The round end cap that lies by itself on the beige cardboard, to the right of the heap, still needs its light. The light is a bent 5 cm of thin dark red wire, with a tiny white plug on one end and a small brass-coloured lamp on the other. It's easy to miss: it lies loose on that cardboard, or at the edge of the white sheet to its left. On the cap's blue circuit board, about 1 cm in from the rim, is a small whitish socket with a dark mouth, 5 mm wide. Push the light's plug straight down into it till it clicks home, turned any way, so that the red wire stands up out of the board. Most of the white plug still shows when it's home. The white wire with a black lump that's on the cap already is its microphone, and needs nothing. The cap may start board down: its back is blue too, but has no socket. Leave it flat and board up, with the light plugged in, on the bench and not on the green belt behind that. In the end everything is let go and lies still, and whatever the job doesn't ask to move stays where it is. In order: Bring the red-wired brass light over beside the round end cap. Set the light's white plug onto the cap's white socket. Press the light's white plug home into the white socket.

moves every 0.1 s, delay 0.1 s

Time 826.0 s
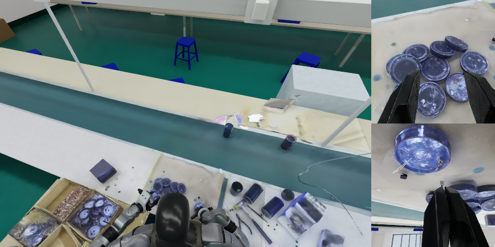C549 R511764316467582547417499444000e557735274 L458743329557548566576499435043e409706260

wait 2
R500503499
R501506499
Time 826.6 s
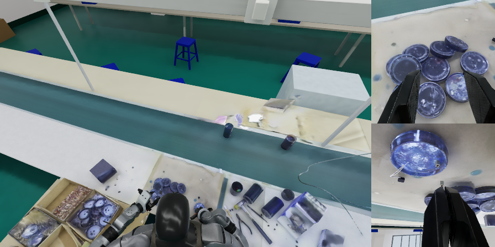C549 R510765316466582546417498444000e556736272 L458743329557548566576499435043e409706260

R502508500e510489496
R501506500
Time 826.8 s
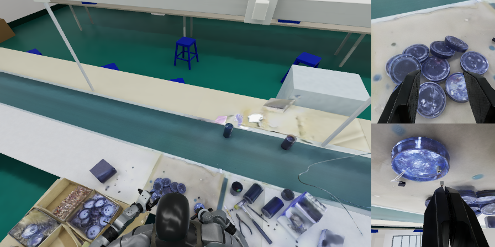C549 R512768316469583547417501444000e557735271 L458743329557548566576499435043e409706260

R496502500
hold
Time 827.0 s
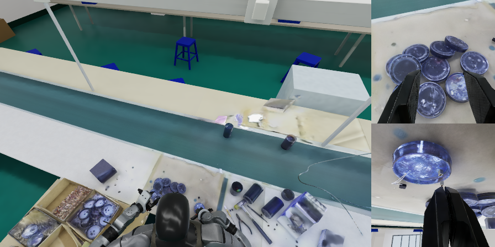C549 R511768316467582547417499444000e558734271 L458743329557548566576499435043e409706260

hold
hold
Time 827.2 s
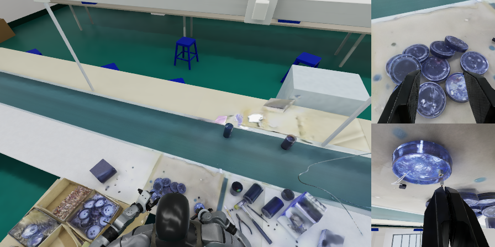C549 R511768316467582547417499444000e558734271 L458743329557548566576499435043e409706260

hold
hold
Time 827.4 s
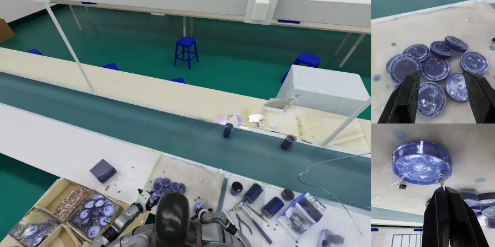C549 R511768316467582547417499444000e558733271 L458743329557548566576499435043e409706260

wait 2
R499501501
R499503501
R500504501e506493503
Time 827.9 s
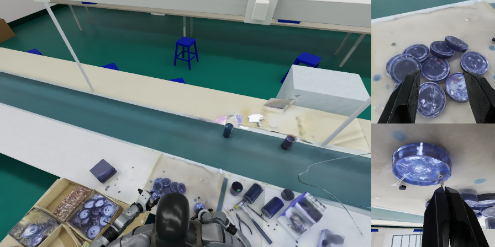C549 R511769316467582546418499443000e558733271 L458743329557548566576499435043e409706260

R500503501e508491503
R499502500
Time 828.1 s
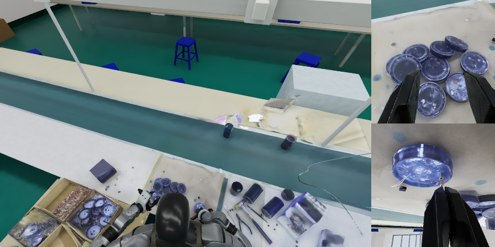C549 R512769316468583546418500443000e559732271 L458743329557548566576499435043e409706260

R498500501
hold
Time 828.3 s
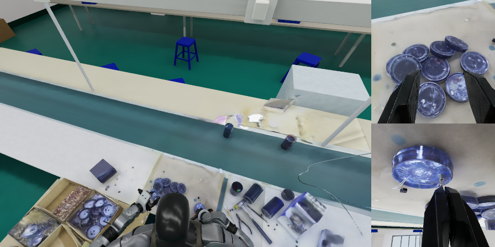C549 R511769316467582546418499443000e560731271 L458743329557548566576499435043e409706260

hold
hold
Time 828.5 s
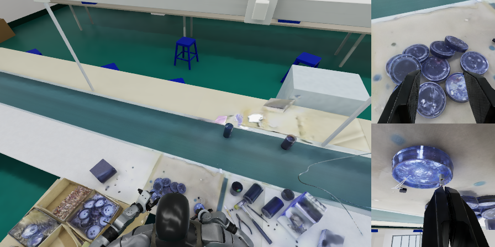C549 R511769316467582546417499444000e560731271 L458743329557548566576499435043e409706260

R500501502
R500502501
R500503501
R500504500e506492504
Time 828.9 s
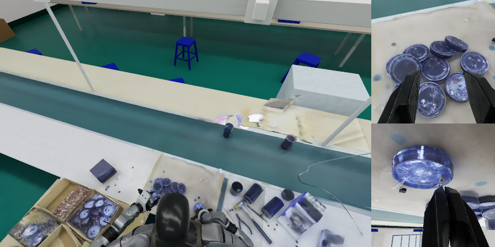C549 R511770316467582547417499444000e560731272 L458743329557548566576499435043e409706260

R499504500e508490505
R499503499
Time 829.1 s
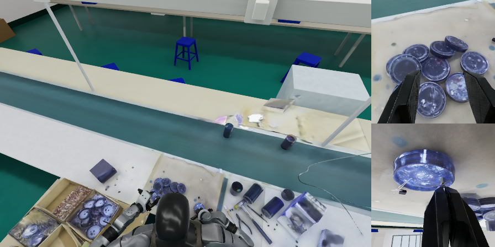C549 R511771316467582546418499443000e561730272 L458743329557548566576499435043e409706260

R497503500
R499503500
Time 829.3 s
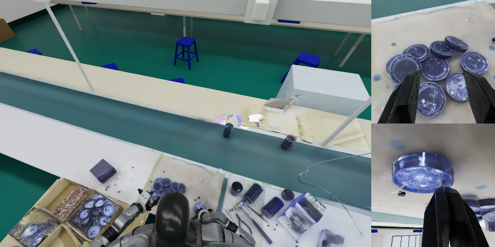C549 R511771316467582547417499444000e562729273 L458743329557548566576499435043e409706260

R500503500e504495504
Re504494504
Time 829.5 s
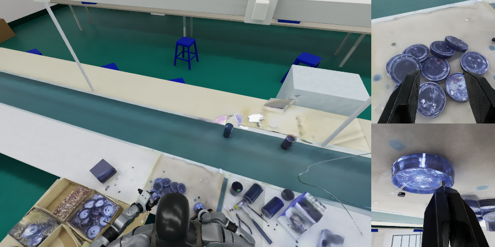C549 R511771316467582547417499444000e562729273 L458743329557548566576499435043e409706260

hold
hold
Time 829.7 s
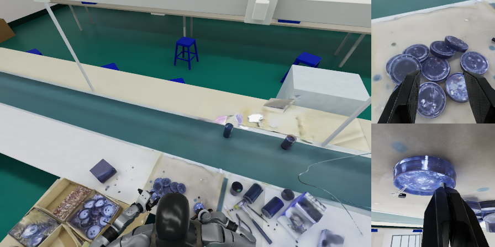C549 R511772316467582547417499444000e563728274 L458743329557548566576499435043e409706260

hold
hold
